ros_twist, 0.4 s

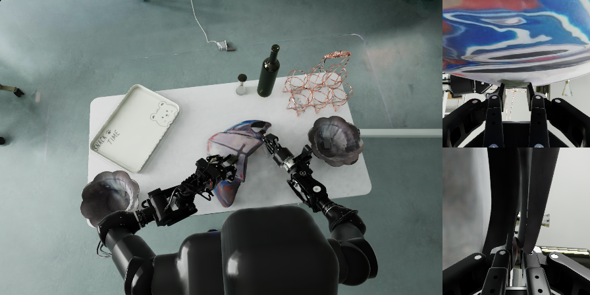R 479 -149 66, 86 47 -20, 19 6 98, 10. L 362 -5 110, 57 -66 -49, 72 69 -7, 33. Camera 74 49 1166, 31 -1 -95, -8 -100 -1

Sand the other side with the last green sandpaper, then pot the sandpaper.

right_twist: {linear: {x: 0.000, y: 0.001, z: 0.000}, angular: {x: 0.00, y: 0.00, z: 0.00}}
right_gripper: {position: 0.000}
left_twist: {linear: {x: 0.023, y: 0.034, z: -0.007}, angular: {x: -0.12, y: 0.09, z: 0.08}}
left_gripper: {position: 0.000}
